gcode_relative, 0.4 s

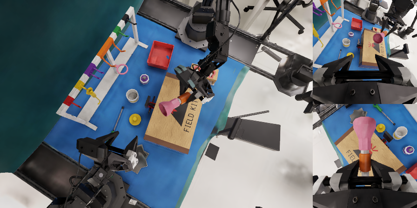R -117 -33 207, 14 56 -82, 88 -45 -15, 31. L -9 207 282, 4 -84 -54, -92 -24 31, 68. Camera -118 201 891, 12 -22 -97, -87 -49 0

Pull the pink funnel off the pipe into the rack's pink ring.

T1 G91 G1 X-2.5 Y4.6 Z17.5 A6.4 B5.0 C-13.4 S19.4
T2 G91 G1 X-7.2 Y-37.6 Z9.7 A1.6 B13.2 C9.9 S68.1
